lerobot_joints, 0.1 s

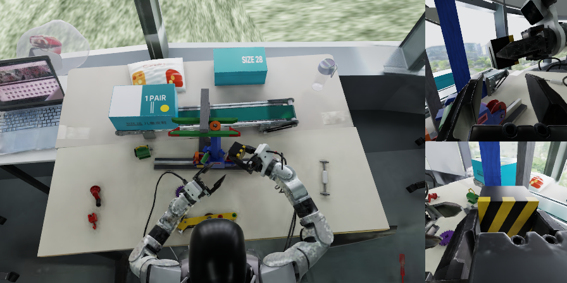R joints -43 -51 21 2 60 15 31, 368 -64 173, 55 83 -13, 83 -56 -7, 44. L joints -27 35 -34 -2 -31 -21 -12, 316 -5 154, 61 -75 27, -75 -65 -13, 46. Camera -30 8 1063, 45 0 -90, -3 -100 -2
{"right_j1.pos": -43.4, "right_j2.pos": -51.4, "right_j3.pos": 21.3, "right_j4.pos": 2.1, "right_j5.pos": 60.5, "right_j6.pos": 15.3, "right_j7.pos": 30.6, "right_grip.pos": 53, "left_j1.pos": -26.7, "left_j2.pos": 35.0, "left_j3.pos": -34.1, "left_j4.pos": -1.9, "left_j5.pos": -31.1, "left_j6.pos": -21.4, "left_j7.pos": -11.6, "left_grip.pos": 56}

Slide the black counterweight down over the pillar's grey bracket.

{"right_j1.pos": -46.0, "right_j2.pos": -48.0, "right_j3.pos": 22.2, "right_j4.pos": 5.3, "right_j5.pos": 57.3, "right_j6.pos": 11.1, "right_j7.pos": 33.4, "right_grip.pos": 0, "left_j1.pos": -26.4, "left_j2.pos": 36.0, "left_j3.pos": -34.2, "left_j4.pos": -1.8, "left_j5.pos": -32.1, "left_j6.pos": -20.4, "left_j7.pos": -12.5, "left_grip.pos": 57}
